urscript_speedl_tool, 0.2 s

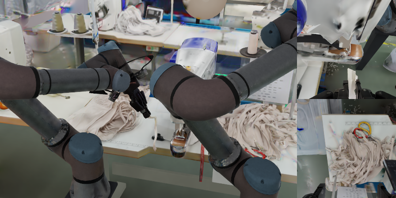R 525 516 1283, 14 88 46, -96 1 27, 88. L -8 716 1305, 50 84 -21, -22 -11 -97, 15. Camera 945, 0 45 90, 100 0 0

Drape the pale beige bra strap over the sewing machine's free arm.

speedl(in_tool([0.000, 0.000, 0.000, 0.00, 0.00, 0.00]), a=5) # right
rq_move(0) # right
speedl(in_tool([0.032, 0.114, 0.087, -0.29, 0.06, 0.50]), a=5) # left
rq_move(254) # left
